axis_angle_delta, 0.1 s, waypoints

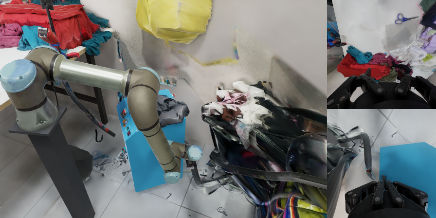R 320 -845 -519, 59 22 -78, -34 94 1, 0. L 374 323 426, 48 -2 -88, 3 100 -1, 87. Camera -635 -864 652, 75 11 -65, 13 -99 -1

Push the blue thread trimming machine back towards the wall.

right position: 1.0 -0.3 0.6; rotation: -0.40 -0.71 0.58 1.0; gripper: 0.0
